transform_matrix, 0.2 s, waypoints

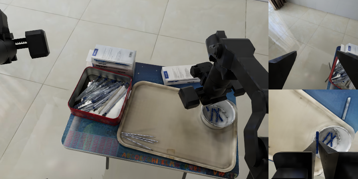R 365 -167 76, 0 0 -100, 44 -90 0, 3. L 329 365 273, 68 31 -66, 39 -92 -2, 86. Camera -31 -9 719, 54 9 -84, 17 -98 0
right matrix: 0.899 0.438 -0.004 0.365 0.438 -0.899 0.002 -0.167 -0.002 -0.003 -1.000 0.076; gripper: 0.003
left matrix: 0.617 0.391 0.683 0.329 0.243 -0.920 0.307 0.365 0.748 -0.023 -0.663 0.273; gripper: 0.086

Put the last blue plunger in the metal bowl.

right matrix: 0.907 0.421 -0.001 0.362 0.421 -0.907 -0.011 -0.209 -0.005 0.010 -1.000 0.057; gripper: 0.000
left matrix: 0.618 0.390 0.683 0.328 0.243 -0.920 0.306 0.365 0.748 -0.023 -0.663 0.272
